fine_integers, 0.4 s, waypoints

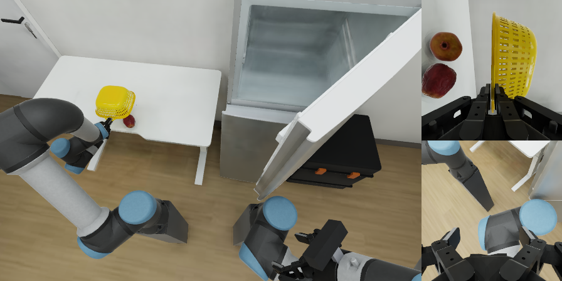R -125 -197 541, 23 40 -89, 69 -71 -14, 85. L 461 549 158, 95 -32 -4, 4 -1 100, 6. Camera -140 -18 1116, 47 2 -88, 4 -100 -1
-12499,-19747,54062,-26054,-10027,-5363,8496,46095,54861,15804,13747,9904,9467,552

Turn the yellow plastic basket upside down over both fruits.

-12505,-19757,54049,-26054,-10025,-5363,8493,46178,54852,6105,13767,9864,9373,8
